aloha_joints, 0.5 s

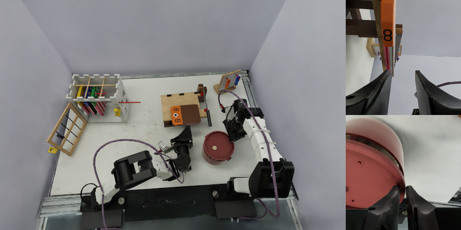R joints -4 80 64 -65 -2 -16, 231 -326 132, 16 3 -99, 21 -98 1, 7. L joints -73 128 61 72 -76 -90, 288 -111 153, 100 4 2, -2 9 100, 32. Camera -99 -21 995, 49 -3 -87, -7 -100 -1
[-1.280, 2.230, 1.057, 1.261, -1.322, -1.574, 0.37, -0.067, 1.400, 1.111, -1.138, -0.031, -0.273, 0.08]

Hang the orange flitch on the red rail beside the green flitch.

[-1.255, 2.267, 1.079, 1.191, -1.308, -1.570, 0.37, -0.067, 1.400, 1.111, -1.138, -0.031, -0.273, 0.00]
